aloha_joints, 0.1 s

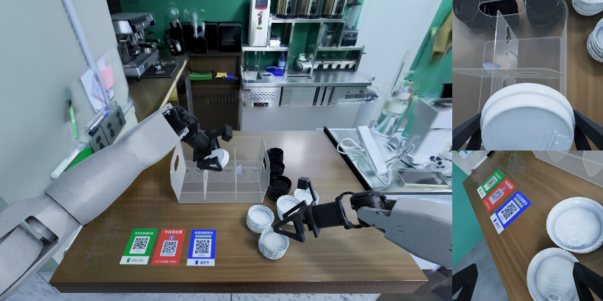R joints -58 -63 78 110 -89 -30 16, 535 -95 123, 22 82 -52, 73 -49 -47, 89. L joints 63 35 -58 -76 6 27 67, 743 83 180, 21 -54 -81, -97 -3 -23, 80. Torso joints -91. Base. Camera 155 60 635, 81 0 -58, 0 -100 0
[1.102, 0.613, -1.017, -1.329, 0.105, 0.467, 1.176, 0.88, -1.009, -1.105, 1.358, 1.915, -1.556, -0.526, 0.272, 0.99, -0.091, 0.000, 0.000, 0.000]

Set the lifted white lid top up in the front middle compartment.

[1.168, 0.580, -1.110, -1.294, 0.021, 0.537, 1.236, 0.83, -1.022, -1.117, 1.389, 1.954, -1.498, -0.602, 0.181, 1.00, -0.091, 0.000, 0.000, 0.000]
